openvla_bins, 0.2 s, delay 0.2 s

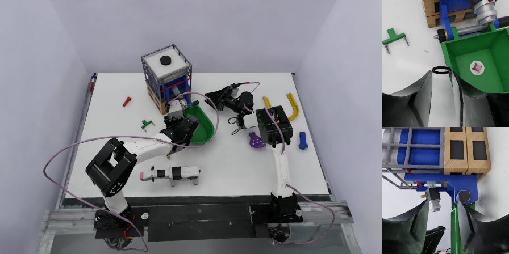R 82 -145 1121, -83 -49 27, -2 51 86, 41. L -71 -11 1021, -24 -50 83, 95 -27 11, 28. Camera 981, 2 -52 -86

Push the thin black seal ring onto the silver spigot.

128 128 128 128 128 128 114 139 123 134 142 124 121 0
